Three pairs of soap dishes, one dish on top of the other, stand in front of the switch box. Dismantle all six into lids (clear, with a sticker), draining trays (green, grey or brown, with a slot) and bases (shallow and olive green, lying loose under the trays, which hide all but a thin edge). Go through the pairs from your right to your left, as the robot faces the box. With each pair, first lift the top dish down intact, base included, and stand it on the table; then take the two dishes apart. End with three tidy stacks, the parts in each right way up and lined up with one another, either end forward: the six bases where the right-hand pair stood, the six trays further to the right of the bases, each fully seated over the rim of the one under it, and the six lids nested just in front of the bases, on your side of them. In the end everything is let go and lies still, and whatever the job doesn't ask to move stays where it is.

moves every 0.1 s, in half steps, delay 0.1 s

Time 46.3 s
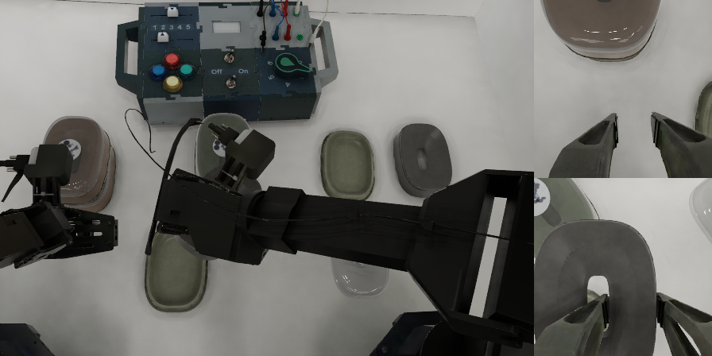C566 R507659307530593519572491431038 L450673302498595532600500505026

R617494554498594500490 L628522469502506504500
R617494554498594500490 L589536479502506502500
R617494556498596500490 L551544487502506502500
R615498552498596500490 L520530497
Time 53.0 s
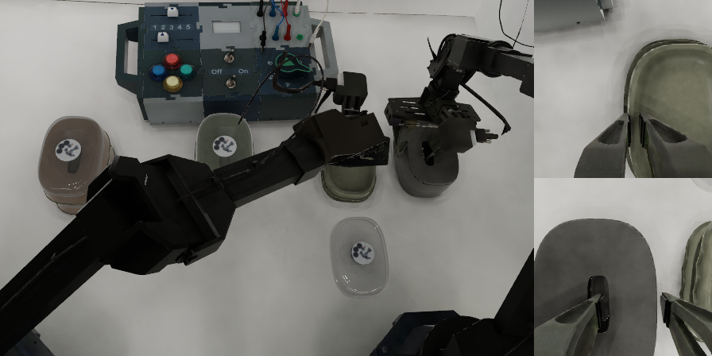C566 R580683346493593465400491496047 L542683344497595531600504495006

L505476510504500494495
L505476510504500494495
L505472512504500494495
L505472512504498494495
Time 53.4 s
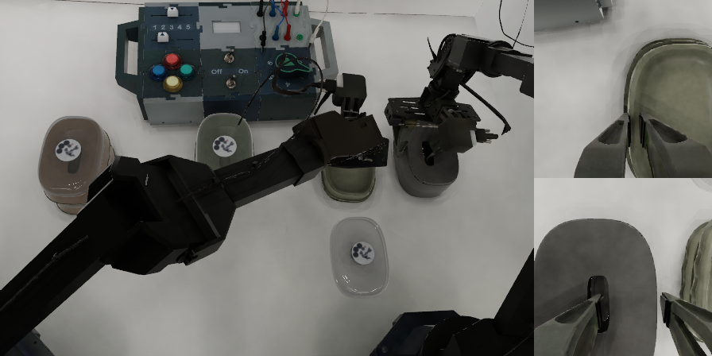C566 R580683346493593465400491496047 L542683344498595532600504495006

L505474510
L503476510
L502482508
L500490504
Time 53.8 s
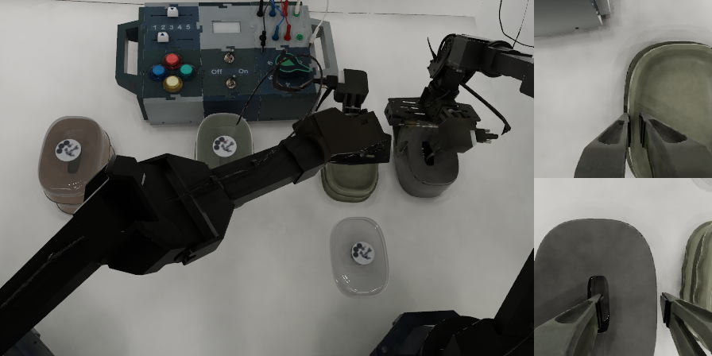C566 R580683346493593465400491496047 L543681345500594533600502495006

hold
hold
hold
hold
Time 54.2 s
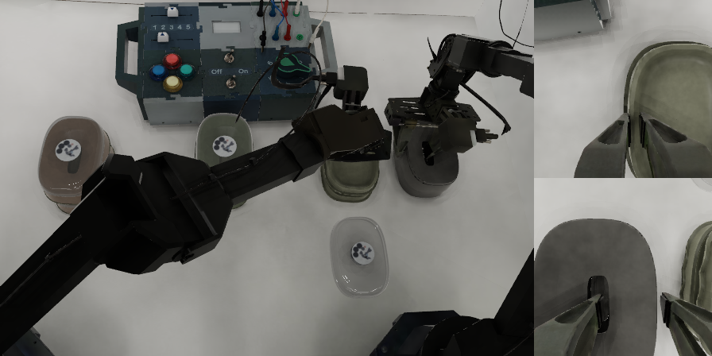C566 R580682346493593465400491496047 L543680346500594533600502496006

R500496502 L504518500
R500488504 L506534498
R500474506 L504534498
R499458510 L502530498
R499442514 L502524496
R501430518 L502522496
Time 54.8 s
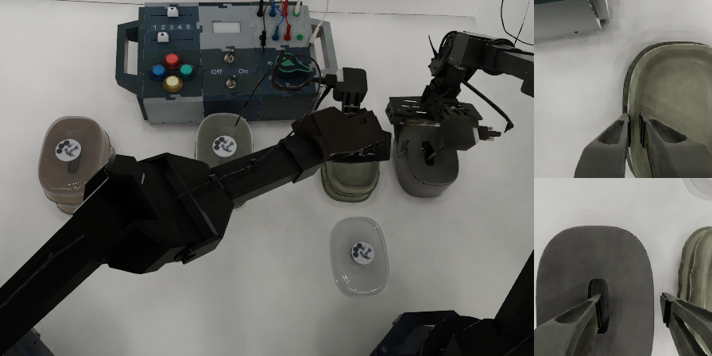C566 R580679345493592462400491497047 L543681346501594534600501496006

R499446510 L502522496
R498464502 L502522496
R498478502 L502516496
R498484500 L504508496
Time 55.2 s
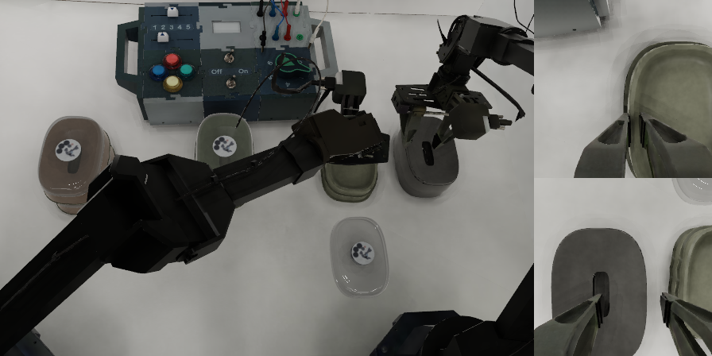C566 R580673346493593463400491496047 L543684346500594533600502496006

R498488502 L502504498500500502519
R498488502 L500506500500500502519
R498492502 L500504498498500502514
R500496502 L500502498
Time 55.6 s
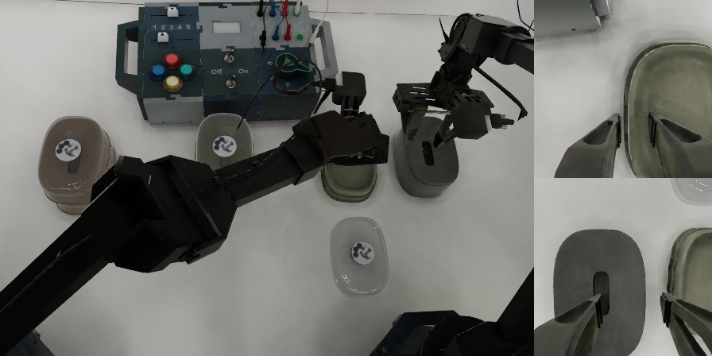C566 R580672346493593464400491496047 L543684346499594533600502497023

hold
hold
hold
L502458500496504500500
L504414504494508500500
